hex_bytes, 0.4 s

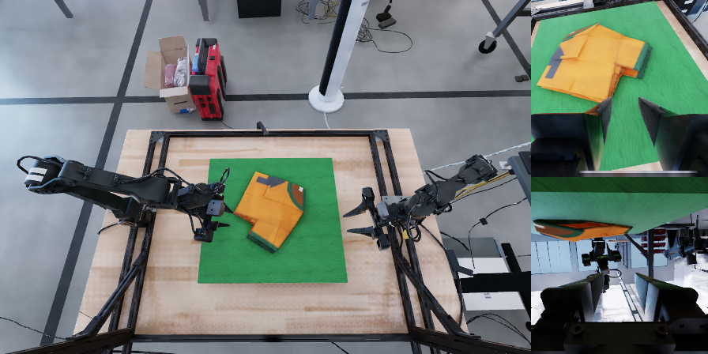R 240 754 202, -95 27 -13, 12 -4 -99, 41. L -127 797 230, 64 76 -7, -17 6 -98, 37. Camera 931, -1 91 42, 100 1 0

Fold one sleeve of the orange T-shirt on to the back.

83888E7FE7C58D07B98008B384B88F7B568D8DD8AC
